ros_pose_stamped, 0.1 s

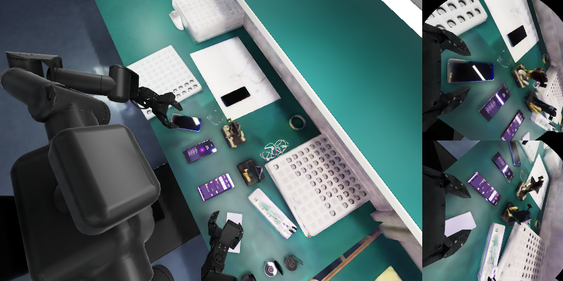R 247 -221 62, 48 33 -81, 56 -83 -1, 94. L 249 308 40, 46 -35 -82, -60 -80 1, 93. Camera 204 -114 926, 15 27 -95, 89 -46 1
right_pose: {position: {x: 0.2466, y: -0.2206, z: 0.0618}, orientation: {x: -0.910, y: -0.277, z: -0.294, w: 0.094}}
right_gripper: {position: 0.0936}
left_pose: {position: {x: 0.2487, y: 0.3085, z: 0.0404}, orientation: {x: 0.904, y: -0.302, z: 0.285, w: 0.098}}
left_gripper: {position: 0.0929}

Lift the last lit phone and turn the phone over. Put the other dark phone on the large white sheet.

right_pose: {position: {x: 0.2304, y: -0.2695, z: 0.0525}, orientation: {x: -0.879, y: -0.369, z: -0.278, w: 0.119}}
right_gripper: {position: 0.0935}
left_pose: {position: {x: 0.2487, y: 0.3086, z: 0.0404}, orientation: {x: 0.904, y: -0.303, z: 0.285, w: 0.098}}
left_gripper: {position: 0.0936}
